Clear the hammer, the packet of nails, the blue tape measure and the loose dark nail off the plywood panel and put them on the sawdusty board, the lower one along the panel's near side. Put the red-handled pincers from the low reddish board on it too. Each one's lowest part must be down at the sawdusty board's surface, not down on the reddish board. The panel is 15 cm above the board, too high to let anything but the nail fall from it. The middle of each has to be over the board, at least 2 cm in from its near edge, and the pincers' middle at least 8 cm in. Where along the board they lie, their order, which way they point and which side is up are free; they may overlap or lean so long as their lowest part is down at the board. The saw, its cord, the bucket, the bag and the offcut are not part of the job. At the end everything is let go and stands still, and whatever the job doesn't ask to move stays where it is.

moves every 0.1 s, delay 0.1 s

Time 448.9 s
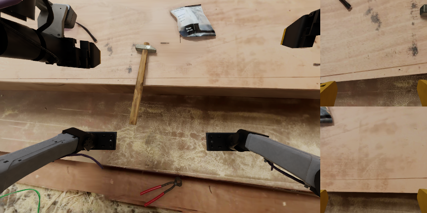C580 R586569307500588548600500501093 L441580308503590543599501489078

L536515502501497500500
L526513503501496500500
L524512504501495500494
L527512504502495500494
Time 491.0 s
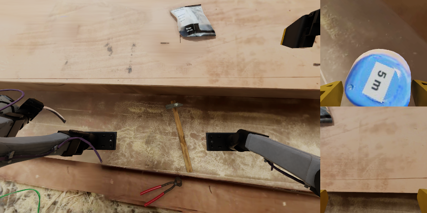C580 R586569307500588548600500501093 L339642276445574539562505578068

L506517508505507499490
L506516508505507500490
L507518508505507499490
L508517508505507499490
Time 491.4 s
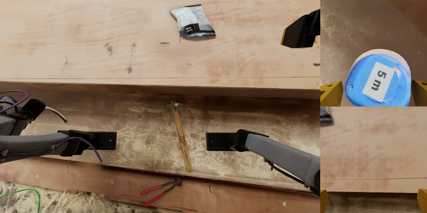C580 R586569307500588548600500501093 L339644276444573539562505578068

L508514507505507499490
L510514507504507498490
L512514506504507497490
L512513506504507497490
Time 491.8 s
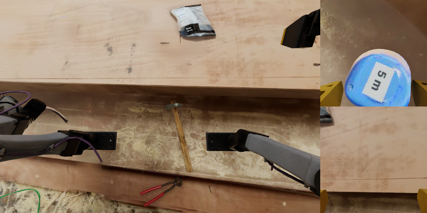C580 R586569307500588548600500501093 L338645276443572540562505578068

L512513506504507497490
L512513506504507497490
L512513506504507497490
L512514506504507497490
L512513506504507497490
L512513505503506496490
L513513504502506495490
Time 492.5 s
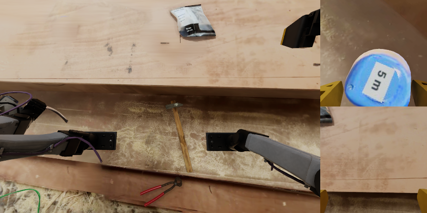C580 R586569307500588548600500501093 L337645277443571542563505578068

L513513504502506495490
L513513505502506495490
L513513504502506495490
L513513504502506495490
L513513504502506495490
L513513504502506495490
L513513504502506495490
L513513504502505495490
L513513503501504495490
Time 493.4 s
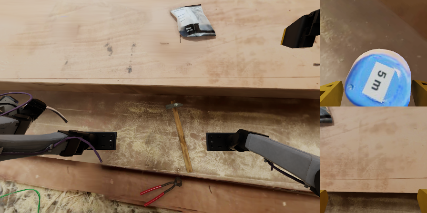C580 R586569307500588548600500501093 L337645277443569545565504576068

L513512502500503494490
L513513501499502494490
L512513500499502494490
L512513500499501494490
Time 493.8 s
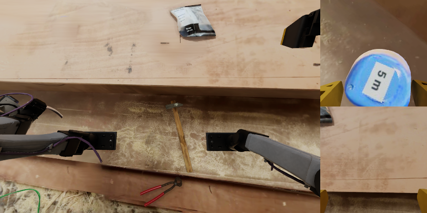C580 R586569307500588548600500501093 L337644278443568546565504575068

L512513499499501494524
L512513499499501493524
L512513499499501493521
L509508500499501495500
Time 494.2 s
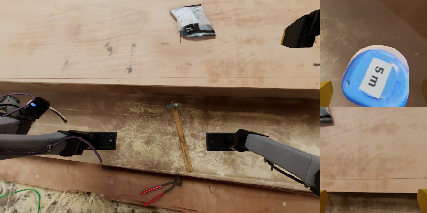C580 R586569307500588548600500501093 L339646278445570546566503575090

L508505500499501496500
L507505500499500496500
L512490496499500496500
L517475491500500496500
L522457488500500497500
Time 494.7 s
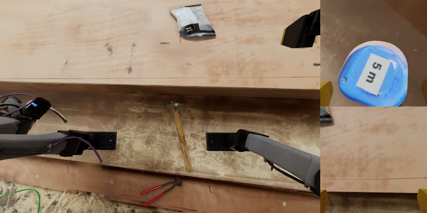C580 R586569307500588548600500501093 L340646277446571546566503575090

L523447487
L532459493499504495500
L539472499498508492500
L544482508497514491496
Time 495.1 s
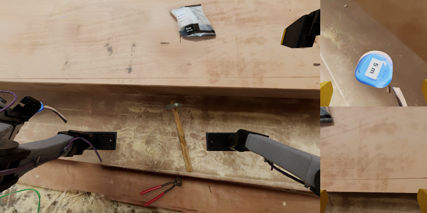C580 R586569307500588548600500501093 L345629275443567547567505574090

L546482514497518492500
L541482517498518495500
L541479519498519496500
L542478519499519497500
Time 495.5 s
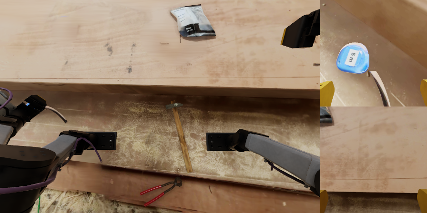C580 R586569307500588548600500501093 L356624278454571553578503563087

L541477519499519497500
L542476519499519498493
L543476519499519498493
L542477518499518498500
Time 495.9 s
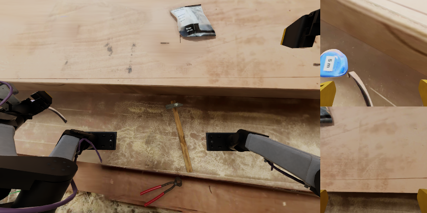C580 R586569307500588548600500501093 L369618285466572561589504545081

L542476517499518498500
L543475517499518498500
L542476515499518498500
L542475515499518498493
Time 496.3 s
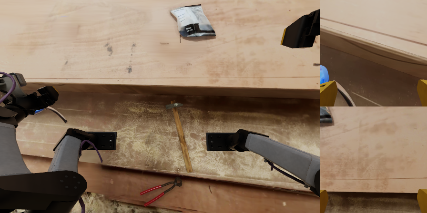C580 R586569307500588548600500501093 L380614290477572565596505529081

L543475514498517498493
L542475514498516498500
L541475512499516499500
L539475511498514499500
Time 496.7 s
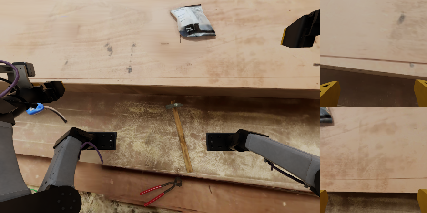C580 R586569307500588548600500501093 L395607297494572569600505504074

L536476509498513499500
L536475510498513499493
L534477510497512499493
L533479510496511499500
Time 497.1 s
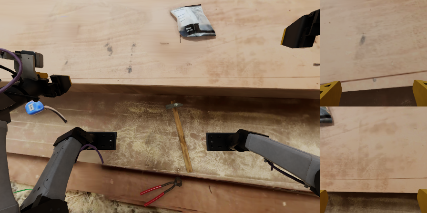C580 R586569307500588548600500501093 L407600303507571570598506483068

L534480510496511499500
L534480510496512499500
L530481508496510499500
L530481509497512500493
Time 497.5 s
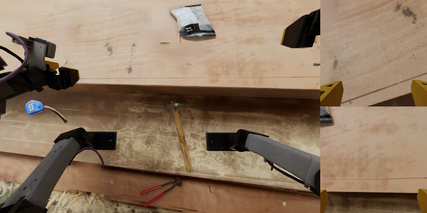C580 R586569307500588548600500501093 L419596308521573565594505465068

L532482510497514500493
L527485507497511500500
L529485508498514501500
L533485509498518501500
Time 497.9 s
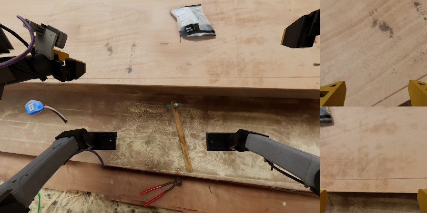C580 R586569307500588548600500501093 L429593312530574560588504452061

L527486506498515501500
L531487507498516500493
L535488506498518500493
L532488505499517499500
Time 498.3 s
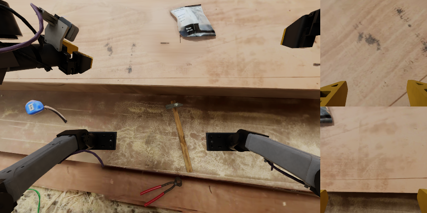C580 R586569307500588548600500501093 L438591317538576553578504437055

L534490507499516499500
L536490507499515499500
L544489511499516499500
L533490507499512499500
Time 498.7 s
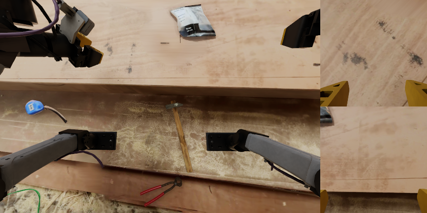C580 R586569307500588548600500501093 L447591320545576546568504427055

L532492508499512499493
L534493510500513499493
L543494514500516499500
L533494508499513499500
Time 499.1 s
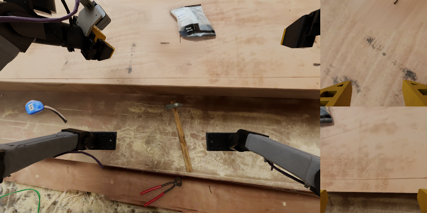C580 R586569307500588548600500501093 L460592325551577537556503417049

L532495509500513498500
L534495510500515498500
L541497512500517499500
L544502512499519499493
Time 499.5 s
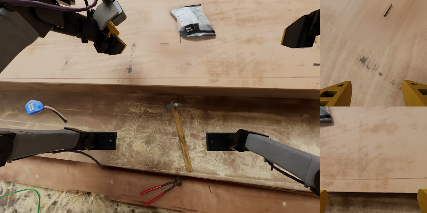C580 R586569307500588548600500501093 L470593331556577530544503410049

L543505510498520499493
L539505507497519499500
L539506506496519500500
L537507502496519500500
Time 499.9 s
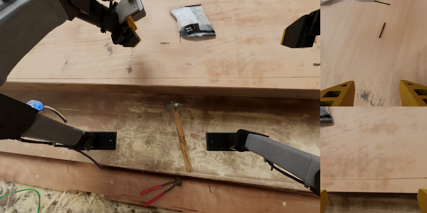C580 R586569307500588548600500501093 L482597337561577520527504404042

L534506500496517500500
L526506495495514500500
L521504493494512500494
L518502493494510500494
